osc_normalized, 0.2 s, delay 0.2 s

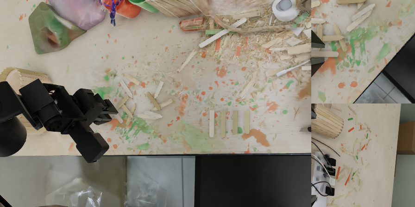R 364 -331 242, 80 20 -56, 26 -97 3, 107. L 188 289 36, 1 0 -100, -70 72 0, 17. Camera 152 -202 718, 8 47 -88, 3 -88 -47

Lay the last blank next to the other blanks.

[0.000, 0.000, 0.000, 0.000, 0.000, 0.000, -1.00, -0.023, -0.011, -0.024, 0.000, 0.000, 0.000, 0.66]
